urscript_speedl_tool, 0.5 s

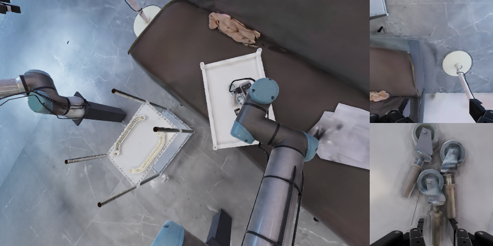R 49 809 112, -8 100 -4, 92 9 37, 39. L -790 352 490, 31 88 36, -77 1 64, 88. Camera 875, -31 95 7, 95 31 0

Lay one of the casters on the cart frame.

speedl(in_tool([0.000, 0.000, 0.010, 0.00, 0.00, 0.00]), a=5) # right
rq_move(144) # right
speedl(in_tool([0.000, 0.000, 0.000, 0.00, 0.00, 0.00]), a=5) # left
rq_move(0) # left
